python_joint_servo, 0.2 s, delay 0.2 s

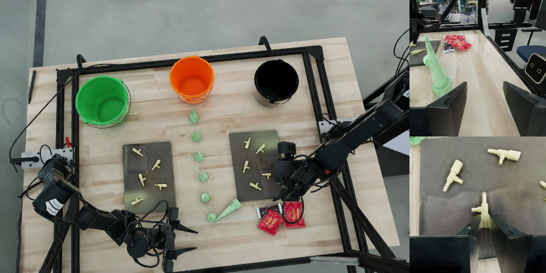R joints 36 71 21 -17 18 38, -86 -241 26, 6 49 -87, 99 -11 0, 9. L joints -43 124 45 61 -31 -10, -262 48 56, -18 -95 -27, -98 18 0, 40. Camera -194 -6 1035, 25 -2 -97, -11 -99 -1
right.servo_j([0.625, 1.242, 0.368, -0.303, 0.321, 0.663])
right.gripper.move(0.009)
left.servo_j([-0.745, 2.172, 0.786, 1.068, -0.547, -0.169])
left.gripper.move(0.040)

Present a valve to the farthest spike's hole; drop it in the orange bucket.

right.servo_j([0.625, 1.244, 0.360, -0.294, 0.321, 0.662])
right.gripper.move(0.030)
left.servo_j([-0.756, 2.151, 0.767, 1.058, -0.563, -0.175])
